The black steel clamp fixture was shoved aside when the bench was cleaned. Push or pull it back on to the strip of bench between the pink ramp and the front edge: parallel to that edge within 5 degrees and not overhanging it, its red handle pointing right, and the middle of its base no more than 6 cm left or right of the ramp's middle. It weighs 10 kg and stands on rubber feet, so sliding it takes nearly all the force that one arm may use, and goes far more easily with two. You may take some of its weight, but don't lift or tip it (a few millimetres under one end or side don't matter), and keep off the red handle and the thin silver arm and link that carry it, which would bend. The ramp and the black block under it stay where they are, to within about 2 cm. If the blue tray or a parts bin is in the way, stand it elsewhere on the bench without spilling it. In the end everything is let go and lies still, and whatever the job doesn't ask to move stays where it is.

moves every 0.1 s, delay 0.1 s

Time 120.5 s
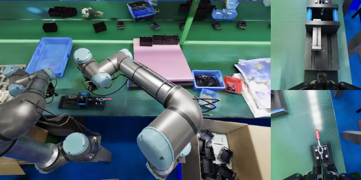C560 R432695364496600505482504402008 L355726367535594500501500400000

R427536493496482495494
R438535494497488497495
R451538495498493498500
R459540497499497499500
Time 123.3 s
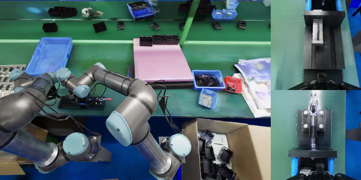C560 R401731361500600500500500400000 L355737368535594500499500400000

R501520501 L500530500
R501513501 L501528500
R501508501 L501521500
R501504501 L501514500
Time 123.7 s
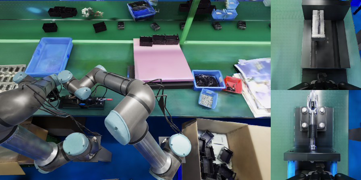C560 R401736361500600500499500400000 L355744368535594500499500400000

R500502501 L500508500
L500504500
L500502500
hold
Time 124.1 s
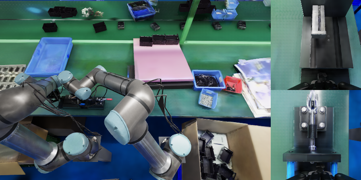C560 R401737361500600500499500400000 L355747368535594500499500400000

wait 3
R502499501 L502499500
R504499501 L504499501
R505499501 L505499501
R507499500 L506499501
R507499499 L507499501
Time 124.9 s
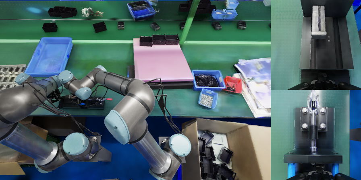C560 R402737362500600500499500400000 L356747368535594499499499400000

R507499499 L507499500
R506499499 L505499500
R504499499 L504499500
R503499499 L502499501
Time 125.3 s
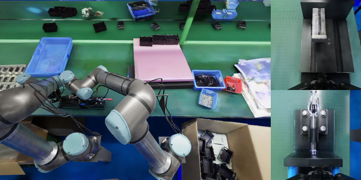C560 R403737362500600500499500400000 L357747368535594499499499400000

R503499499
R503499499
R503499499
R503499499
R503499499
R503499499
R503499500
R503499500
R503499500
R503499500
R503499500 L502500500
R503499500 L503500500
R503499500 L503500500
R503500500 L503500500
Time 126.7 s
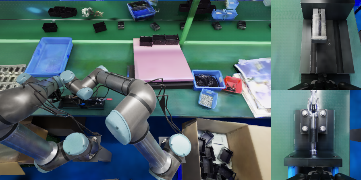C560 R403737362500600500499500400000 L357747368534594499499500400000

R503500500 L503500500
R503499500 L503500500
R503499500 L503500500
R503499500 L503500500
R503499500 L503500500
R503499500 L503500500
R503500500 L503500500
R503499500 L503500500
R503499500 L503500500
R503499500 L503500500
R503499500 L503500500
R500501499 L500501500
R498502499 L498503500
R500500499 L500500500
R502498499 L502498500
R502498498 L502497500
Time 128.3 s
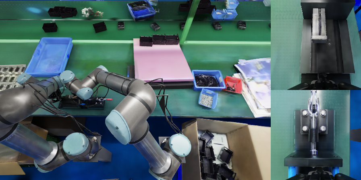C560 R403737362500600500499500400000 L357747368534594499499500400000

R502498498 L502497500
R502498498 L502498500
R502498498 L502499500
R502498498 L502499500
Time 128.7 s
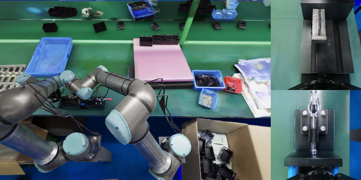C560 R403737362500600500499500400000 L357747368534594499499500400000

R502499498 L502499500
R502499498 L502499500
R502500499 L502499500
R502500499 L502499500
R502500499 L502500500
R502500499 L502500500
R502500499 L502500500
R502500499 L502500500
R502500499 L502500500
R522489504 L521490503
R543477508 L541481506
R542478509 L540482506
R537483508 L535485505
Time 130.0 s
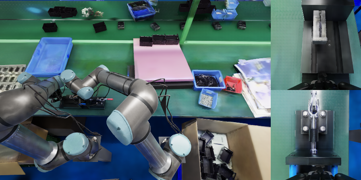C560 R405734362499600500499500400000 L361745369534594499499500400000

R500500500500500500500 L500500500
R500500500 L500500500
R501500499 L499500500
R497501498 L495502500
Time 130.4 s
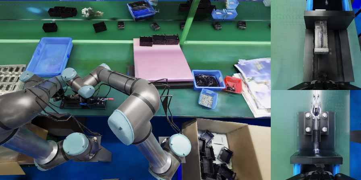C560 R406733363499600500499500400000 L364743369535594500499500400000

R497502498 L495502500
R497501498 L495502500
R498501498 L496502500
R498501499 L498501500
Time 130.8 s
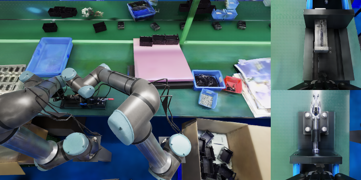C560 R406733363499600500499500400000 L364743369535594499499500400000

R498501499
R499501499
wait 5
L496500499
L492500498
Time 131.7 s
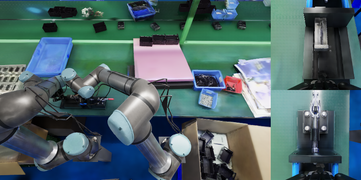C560 R406733363499600500500500400000 L363744369535594499499500400000

L488500498
L485500498
L488500498
L492500499
L495500499
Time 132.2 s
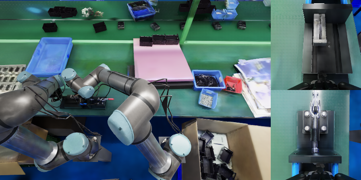C560 R406733363499600500500500400000 L360744368535594499499500400000

L497500499
hold
R498504498500501499500 L499505500
R496509495500502499500 L500509500500501501500
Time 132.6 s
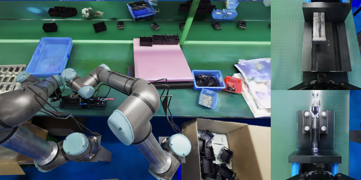C560 R406733363499600500500500400000 L359743368535594499499500400000

R497513495 L502513500
R499515496 L503516500
R501510498 L506511500
R505505498 L507506500
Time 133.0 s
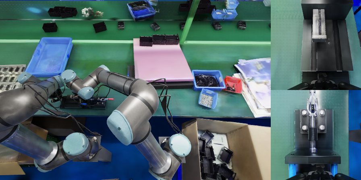C560 R405736362500600500498500400000 L359746368534594499498500400000

R504502499 L506502500
R503500499 L505500500
R502498500 L503499500
R502498500 L503499500
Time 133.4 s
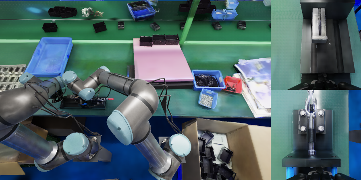C560 R406737361500600500498500400000 L360747368534594499498500400000

R502499501 L503499500
R502499501 L503500500
R502499501 L503500500
R502499501 L503500500
R502499501 L503500500
R502499501 L503500500
R502499501 L503500500
R502499501 L503500500
R502499501 L503500500
R522491503 L522492502
R542483505 L541485503
R542483505 L540485503
R500500500 L500500500500500500500
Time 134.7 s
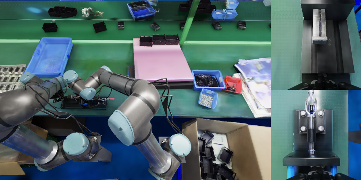C560 R408736361499600500498500400000 L362746368533594499498500400000

R500500500 L500500500
R505497500 L499502500
R506497500 L494503500
R504497501 L495503500
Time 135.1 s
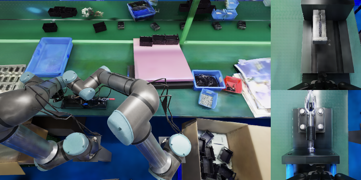C560 R407737361500600500498500400000 L362746368533594499498499400000

R502498501 L495502500
R501498501 L497501500
R501498501
R500498501
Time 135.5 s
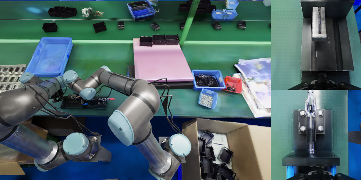C560 R408736361500600500498500400000 L361747368533594499498499400000

hold
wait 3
R499503501500499500500 L502503501500500499500
R498507501 L504506501500500498500
R500505501 L506504501
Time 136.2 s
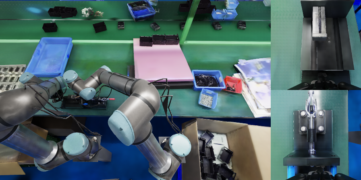C560 R408736361500600500498500400000 L361747368533594499498500400000

R502503501 L508501500
R503502500 L507499499
R503501500 L505499499
R502501500 L504499499
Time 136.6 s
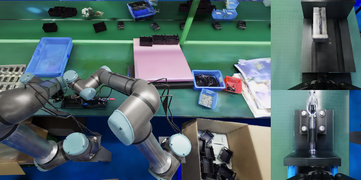C560 R408737362500600500499500400000 L362747369534594499498500400000

R502501500 L503499500
R502501500 L502499499
R502501500 L502499500
R502501500 L502499500
R502501500 L502500499
R502501500 L502500499
R502501500 L502500499
R502501500 L502500499
R502501500 L502500500
R502501500 L502500500
R522492502 L521494502
R542483504 L540488504
R542484504 L540488504
R500500500 L500500500500500500500
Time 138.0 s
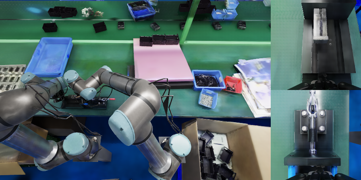C560 R408736362499600500499500400000 L363747369533594499499500400000

R500500500500500500500
R498504500
R497504500 L502499500
R492506499 L502499500
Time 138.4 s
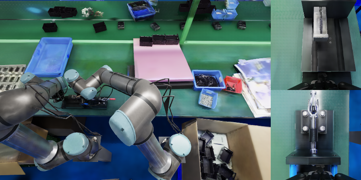C560 R409735362499600500499500400000 L362747369533594499499500400000

R493505498
R494505499
R496504499
R498503499
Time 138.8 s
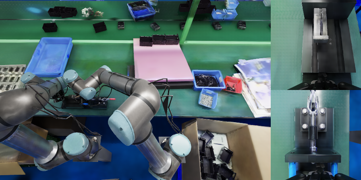C560 R407736362499600500499500400000 L363747369533594499499500400000

R498502499
R499502499
R499502499
hold
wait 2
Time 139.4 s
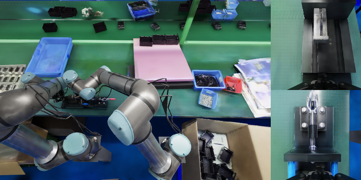C560 R407736362499600500499500400000 L363747369533594499499500400000

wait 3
R503502500 L500502500
R506504499500500499500 L499504499500500498500
R508502499 L501502499
R510500499 L504500499
R508498500 L504498500
